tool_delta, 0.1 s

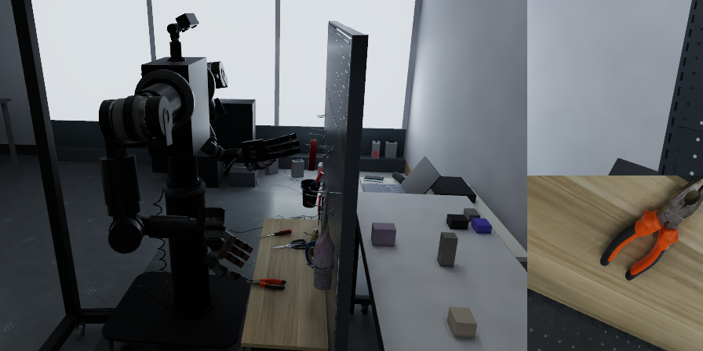R -87 991 1604, -8 99 7, 68 1 74, 117, tips -37 85 166, 66 210 226, 64 237 202, 63 256 169. L 72 707 2265, 78 62 -8, -62 79 4, 122, tips -34 -91 164, 69 -223 214, 65 -250 189, 61 -267 155. Camera 1075, 0 34 94, 100 0 0

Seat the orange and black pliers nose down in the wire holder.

R498504502499501499499t500500499i500500500m500500500r499500500 Lt500500500i500500500m500500500r500500500
